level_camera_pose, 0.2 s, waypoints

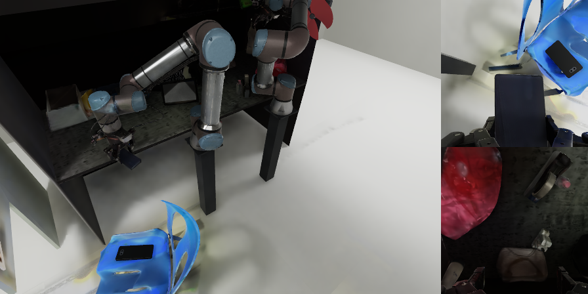R 248 494 1669, -27 88 40, -83 0 -56, 88. L -434 772 742, 4 100 -1, -55 1 -83, 63. Camera 917, 0 69 72, 100 0 0
R562623667473588540417500444088 L392693435504600499445501417063

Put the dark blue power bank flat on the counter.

L390694463502600499432501427052
